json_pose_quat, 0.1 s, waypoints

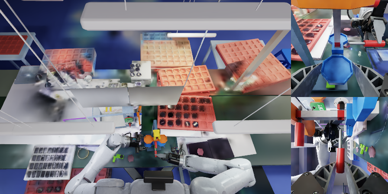R 222 -30 151, 18 98 -1, -1 0 -100, 13. L 305 34 134, 9 -86 -51, -99 -10 1, 56. Camera 30 56 1284, 49 0 -87, 1 -100 1
{"right": {"position": [0.222, -0.030, 0.151], "rotation": [0.703, -0.706, 0.064, -0.060], "gripper": 0.013}, "left": {"position": [0.305, 0.034, 0.134], "rotation": [0.334, 0.646, -0.580, 0.368], "gripper": 0.056}}

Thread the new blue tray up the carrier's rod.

{"right": {"position": [0.221, -0.029, 0.151], "rotation": [0.704, -0.706, 0.061, -0.056], "gripper": 0.000}, "left": {"position": [0.304, 0.033, 0.142], "rotation": [0.334, 0.645, -0.580, 0.368], "gripper": 0.015}}
